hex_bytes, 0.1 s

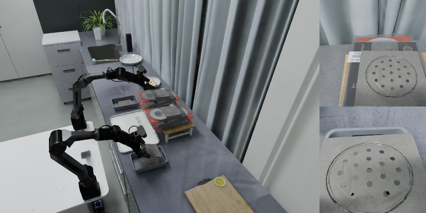R -77 857 790, 63 75 20, 33 -2 -95, 100. L -63 725 1258, 80 51 32, 37 0 -93, 103. Camera 977, 0 59 81, 100 0 0

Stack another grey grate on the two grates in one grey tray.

7F98038048008057ED2C3800800800800800800000
